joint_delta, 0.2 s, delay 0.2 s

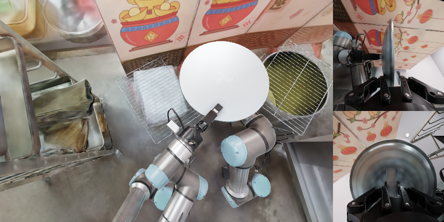R joints 107 -46 74 -292 -88 23, 502 20 772, 7 6 100, -64 77 0, 32. L joints 51 -121 126 -185 -101 85, 389 70 803, 64 -77 1, 7 6 100, 36. Camera 293 288 1302, 21 -8 -97, -11 -99 6

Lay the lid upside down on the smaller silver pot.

R513527430490481489518 L495499501507506554464
